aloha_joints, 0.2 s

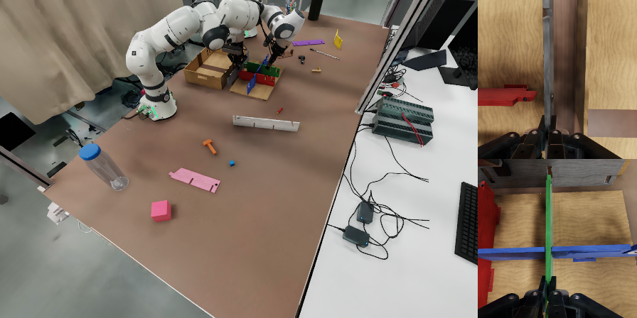R joints 34 62 30 -58 -10 100 -128, 378 66 74, -40 -4 -92, -9 100 0, 7. L joints -53 26 -17 -119 13 144 6, 204 -23 71, 1 0 -100, -100 -10 -1, 7. Camera 852 -1152 858, -30 50 -81, 88 48 -2
[-0.930, 0.449, -0.300, -2.083, 0.223, 2.514, 0.100, 0.08, 0.597, 1.090, 0.529, -1.009, -0.167, 1.741, -2.237, 0.08]

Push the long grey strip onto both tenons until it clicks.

[-0.929, 0.449, -0.300, -2.083, 0.222, 2.511, 0.099, 0.00, 0.588, 1.098, 0.547, -1.005, -0.181, 1.740, -2.231, 0.00]
